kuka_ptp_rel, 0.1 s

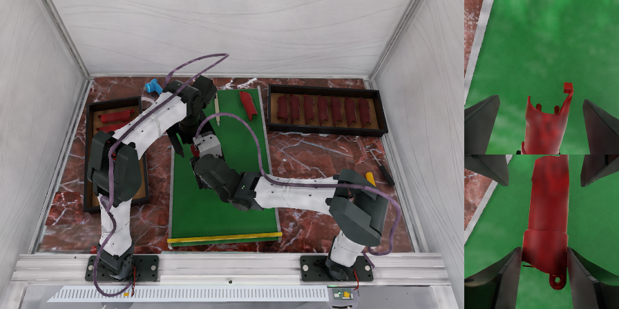R joints 65 97 61 1 32 20, 262 73 127, 77 41 -48, 47 -88 0, 41. L joints -31 115 103 -72 -12 -57, 339 113 119, 19 11 -97, 46 -89 -1, 74. Camera -182 6 952, 51 -1 -86, 0 -100 1

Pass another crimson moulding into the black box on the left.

R: GRIP(15.9)
L: PTP_REL {A1 0.18, A2 0.08, A3 0.01, A4 -0.25, A5 0.29, A6 0.17}
L: GRIP(74.0)
